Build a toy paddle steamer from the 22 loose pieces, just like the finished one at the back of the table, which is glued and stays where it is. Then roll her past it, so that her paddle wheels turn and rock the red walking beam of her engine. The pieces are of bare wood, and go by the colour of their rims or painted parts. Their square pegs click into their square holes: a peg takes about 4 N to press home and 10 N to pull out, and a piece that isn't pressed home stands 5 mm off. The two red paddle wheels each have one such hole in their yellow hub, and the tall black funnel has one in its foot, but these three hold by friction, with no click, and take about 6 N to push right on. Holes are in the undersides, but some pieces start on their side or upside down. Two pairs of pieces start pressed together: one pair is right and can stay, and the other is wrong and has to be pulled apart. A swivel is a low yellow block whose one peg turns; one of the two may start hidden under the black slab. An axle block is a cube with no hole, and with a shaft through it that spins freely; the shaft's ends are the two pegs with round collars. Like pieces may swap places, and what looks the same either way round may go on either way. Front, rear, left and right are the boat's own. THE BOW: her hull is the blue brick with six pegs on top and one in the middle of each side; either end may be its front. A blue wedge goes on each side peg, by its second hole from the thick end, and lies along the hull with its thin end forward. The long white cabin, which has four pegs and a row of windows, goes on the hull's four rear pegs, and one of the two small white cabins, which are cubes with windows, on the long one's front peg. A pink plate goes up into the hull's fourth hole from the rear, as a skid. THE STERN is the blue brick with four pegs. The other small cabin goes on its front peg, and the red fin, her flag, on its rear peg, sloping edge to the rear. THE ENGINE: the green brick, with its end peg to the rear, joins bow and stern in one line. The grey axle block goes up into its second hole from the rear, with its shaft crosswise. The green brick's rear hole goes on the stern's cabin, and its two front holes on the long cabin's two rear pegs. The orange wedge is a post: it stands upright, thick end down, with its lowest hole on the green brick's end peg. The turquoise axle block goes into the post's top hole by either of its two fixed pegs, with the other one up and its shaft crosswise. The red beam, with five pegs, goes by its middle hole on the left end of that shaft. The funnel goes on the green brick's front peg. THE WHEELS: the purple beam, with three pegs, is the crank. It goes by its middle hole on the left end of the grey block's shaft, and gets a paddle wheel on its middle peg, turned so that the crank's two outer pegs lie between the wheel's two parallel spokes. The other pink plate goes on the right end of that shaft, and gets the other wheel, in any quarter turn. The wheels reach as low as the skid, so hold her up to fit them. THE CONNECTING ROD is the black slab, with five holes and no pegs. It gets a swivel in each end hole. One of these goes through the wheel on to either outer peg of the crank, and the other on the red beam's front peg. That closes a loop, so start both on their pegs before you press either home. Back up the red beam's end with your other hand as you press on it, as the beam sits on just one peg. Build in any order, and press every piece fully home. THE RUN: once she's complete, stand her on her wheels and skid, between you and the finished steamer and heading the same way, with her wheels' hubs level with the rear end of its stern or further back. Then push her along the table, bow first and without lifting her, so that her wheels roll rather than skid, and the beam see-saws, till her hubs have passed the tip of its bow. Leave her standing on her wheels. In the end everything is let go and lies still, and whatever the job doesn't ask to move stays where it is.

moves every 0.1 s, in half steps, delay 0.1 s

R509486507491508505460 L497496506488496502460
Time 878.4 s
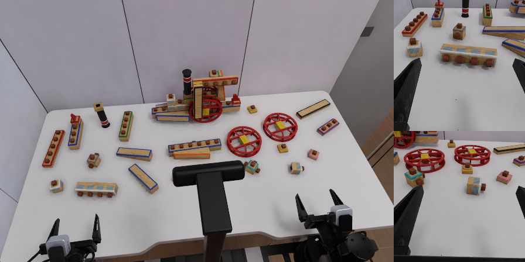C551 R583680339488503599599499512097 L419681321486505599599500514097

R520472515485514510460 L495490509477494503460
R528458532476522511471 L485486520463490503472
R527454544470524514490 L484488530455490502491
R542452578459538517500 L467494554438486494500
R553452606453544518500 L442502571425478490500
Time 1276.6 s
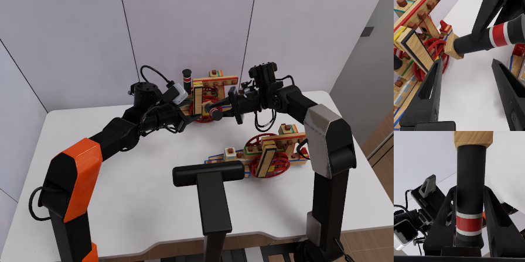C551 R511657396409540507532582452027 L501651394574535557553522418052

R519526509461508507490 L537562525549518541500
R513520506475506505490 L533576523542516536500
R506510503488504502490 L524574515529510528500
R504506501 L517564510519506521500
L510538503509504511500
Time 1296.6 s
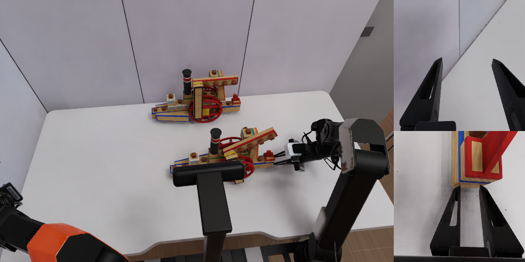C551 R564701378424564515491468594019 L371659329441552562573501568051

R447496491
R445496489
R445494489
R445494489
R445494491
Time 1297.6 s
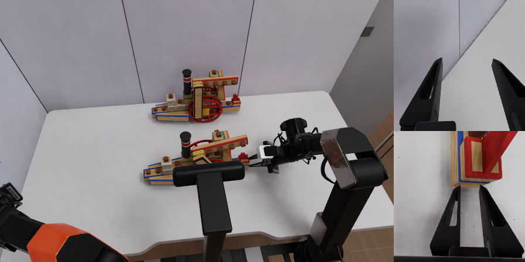C551 R544701375425564515491467594019 L371659329441552562573501568051

R494496497
R496496497
R496496497
R496496497
R496496497
R496498497
R496498497
R496498497
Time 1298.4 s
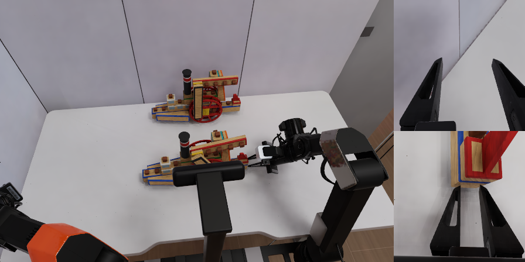C551 R543701375424564515491467594019 L371659329441552562573501568051

hold
hold
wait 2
R496498499500496500500
R492498499500490500500
R482500498500492500500
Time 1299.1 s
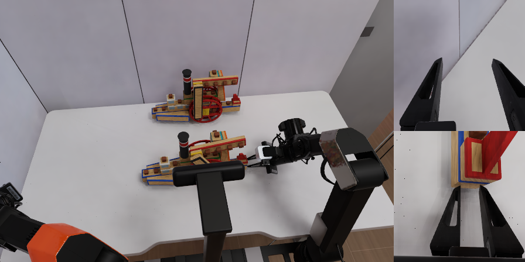C551 R542701375424563514489467594019 L371659329441552562573501568051

R476502499
R464502495
R457504492500502500500
R453506492
R453508490
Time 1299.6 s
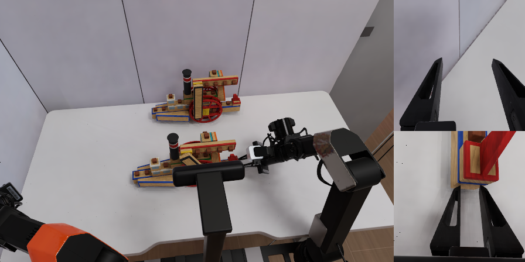C551 R534700374423562512488467594019 L371659329441552562573501568051

R453506492
R452506494
R452504496
R452504496500502498500
R450504496
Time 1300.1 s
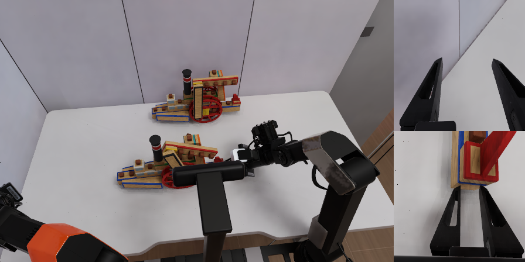C551 R522700371423562513489467594019 L371659329441552562573501568051

R450504497
R450504497
R450506499
R448506497502502498500
R450506499
